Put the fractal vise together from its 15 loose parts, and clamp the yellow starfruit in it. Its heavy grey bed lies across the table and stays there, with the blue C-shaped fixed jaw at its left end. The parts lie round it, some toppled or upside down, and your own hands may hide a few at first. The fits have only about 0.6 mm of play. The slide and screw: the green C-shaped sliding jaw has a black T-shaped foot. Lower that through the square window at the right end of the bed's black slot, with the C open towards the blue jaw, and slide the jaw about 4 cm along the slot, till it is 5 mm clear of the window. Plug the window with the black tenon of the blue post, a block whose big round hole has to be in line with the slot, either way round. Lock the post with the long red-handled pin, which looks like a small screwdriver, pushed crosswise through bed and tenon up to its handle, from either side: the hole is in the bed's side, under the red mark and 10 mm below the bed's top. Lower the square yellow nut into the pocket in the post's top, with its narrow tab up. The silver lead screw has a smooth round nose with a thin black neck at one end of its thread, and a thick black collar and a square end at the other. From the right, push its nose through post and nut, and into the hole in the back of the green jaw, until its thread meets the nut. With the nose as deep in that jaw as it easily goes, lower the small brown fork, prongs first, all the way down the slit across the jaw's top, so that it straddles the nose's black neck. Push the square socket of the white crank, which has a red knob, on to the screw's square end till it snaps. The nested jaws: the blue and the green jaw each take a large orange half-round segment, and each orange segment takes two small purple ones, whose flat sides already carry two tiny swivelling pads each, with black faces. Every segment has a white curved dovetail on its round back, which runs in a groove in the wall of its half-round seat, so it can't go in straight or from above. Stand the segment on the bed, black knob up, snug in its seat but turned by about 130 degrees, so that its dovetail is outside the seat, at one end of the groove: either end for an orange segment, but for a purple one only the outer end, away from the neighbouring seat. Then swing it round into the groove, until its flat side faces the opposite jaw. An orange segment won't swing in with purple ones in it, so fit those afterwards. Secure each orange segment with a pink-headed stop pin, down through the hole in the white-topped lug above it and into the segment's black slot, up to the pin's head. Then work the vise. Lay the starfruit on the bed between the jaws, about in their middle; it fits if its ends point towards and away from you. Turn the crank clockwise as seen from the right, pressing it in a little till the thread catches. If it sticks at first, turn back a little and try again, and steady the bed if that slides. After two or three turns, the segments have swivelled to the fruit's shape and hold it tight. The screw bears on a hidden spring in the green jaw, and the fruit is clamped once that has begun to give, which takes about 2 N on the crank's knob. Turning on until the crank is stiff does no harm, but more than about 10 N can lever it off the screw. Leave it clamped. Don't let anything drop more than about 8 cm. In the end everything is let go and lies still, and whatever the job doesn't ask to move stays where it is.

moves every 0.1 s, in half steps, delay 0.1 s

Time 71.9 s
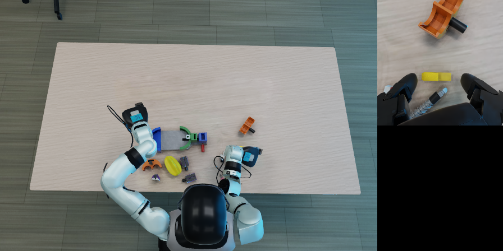C572 R571788322503588548600500493065e545744273 L460735331500600499482501598094e449698276

R496500507501498496505
R498492509502496494505
R498492509502494494505
R498490509504494493505
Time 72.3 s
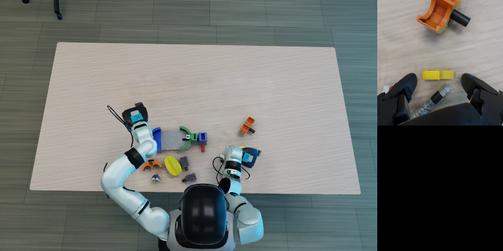C572 R571790321502588547600502491065e545744273 L460735331500600499482501598094e449698276

R498490509504494493505
R498492506504496495500
R497496503
hold
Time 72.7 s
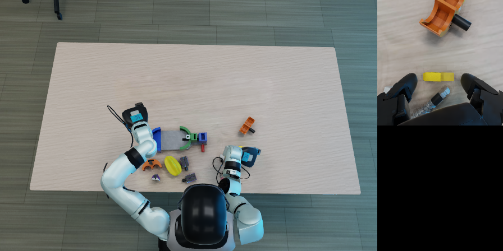C572 R571789322503587549600500494065e545744273 L460735331500600499482501598094e449698276

hold
hold
hold
R502506501
R502510501
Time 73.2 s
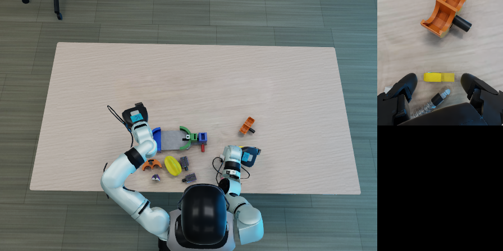C572 R571789323503587549600499494065e545744273 L460735331500600499482501598094e449698276

R500524503
R502530507500498500500
R501528508
R496524505
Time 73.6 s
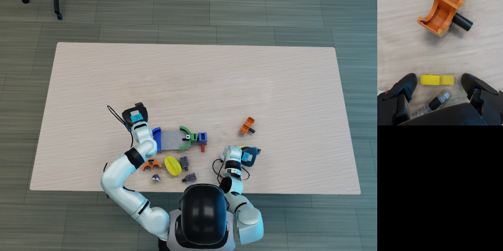C572 R571792323504587549600499495065e547743275 L460735331500600499482501598094e449698276

R496514502
R498508499
R500502500499502502460
R500500500499502502460
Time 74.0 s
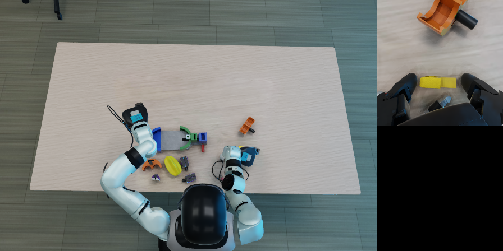C572 R571795324503587549600499496059e549742276 L460735331500600499482501598094e449698276

R501500498499502502460
R501500498500502500460
R500500500500500500460
R500500500500500500460
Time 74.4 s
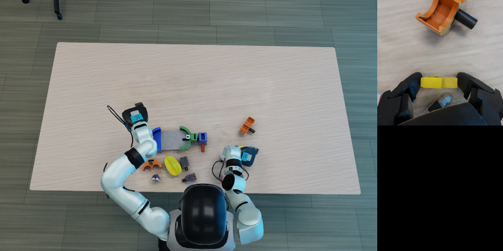C572 R571795324503587549600499495049e549741277 L460735331500600499482501598094e449698276

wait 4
R502496501
R500492503
R500480503500496497490
R500474500500494497490
